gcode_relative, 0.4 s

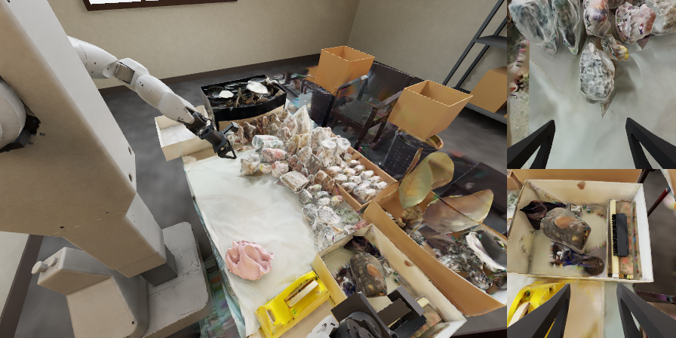R 554 -554 192, 66 4 -75, 7 -100 0, 49. L 479 144 127, 57 -11 -81, -10 -99 7, 75. Camera 298 -517 721, 28 64 -72, 92 -40 0

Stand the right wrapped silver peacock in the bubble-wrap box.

T1 G91 G1 X0.0 Y0.0 Z0.0 A0.0 B0.0 C0.0 S49.2
T2 G91 G1 X5.4 Y-8.8 Z-1.4 A-0.2 B-0.2 C0.4 S77.2
